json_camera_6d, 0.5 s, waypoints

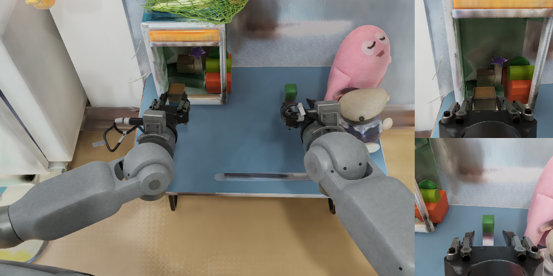R 209 -84 951, -3 -42 91, 100 -9 -1, 51. L -77 -110 1004, 11 -57 81, 99 5 -10, 40. Camera 870, -6 -55 -84
{"right": {"position": [0.209, -0.084, 0.951], "rotation": [-0.081, -0.904, -0.419, 0.996, -0.086, -0.007], "gripper": 0.051}, "left": {"position": [-0.077, -0.110, 1.004], "rotation": [-0.018, -0.819, -0.573, 0.994, 0.047, -0.098], "gripper": 0.040}}

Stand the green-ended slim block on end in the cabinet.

{"right": {"position": [0.208, -0.103, 0.992], "rotation": [-0.072, -0.910, -0.408, 0.997, -0.067, -0.026], "gripper": 0.051}, "left": {"position": [-0.074, -0.148, 1.039], "rotation": [-0.018, -0.824, -0.566, 0.995, 0.042, -0.092], "gripper": 0.000}}
